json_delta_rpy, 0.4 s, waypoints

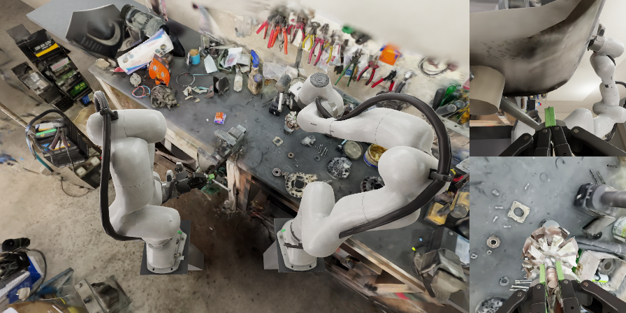R 530 -335 216, 24 -2 -97, 97 -8 24, 16. L 255 90 121, 28 -96 5, 16 9 98, 0. Camera -198 -9 1207, 46 -1 -89, -2 -100 0

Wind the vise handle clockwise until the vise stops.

{"right": {"position": {"x": 19.9, "y": -33.7, "z": -11.3}, "rotation": {"roll": -0.1, "pitch": -2.1, "yaw": 4.4}, "grip": 0.00}, "left": {"rotation": {"roll": 0.1, "pitch": 0.0, "yaw": 0.0}}}
